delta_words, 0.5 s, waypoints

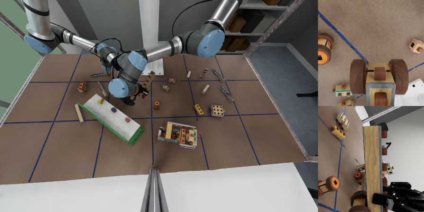R -173 558 468, 69 23 -69, -8 -92 -39, 58. L -87 578 401, 20 80 57, -86 -14 50, 32. Camera 809, 4 91 42, 100 -5 0

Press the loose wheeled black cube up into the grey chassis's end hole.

R right 87 up 5 tipnear 1 tipleft 1 open 1 L right 0 tipaway 0 close 32
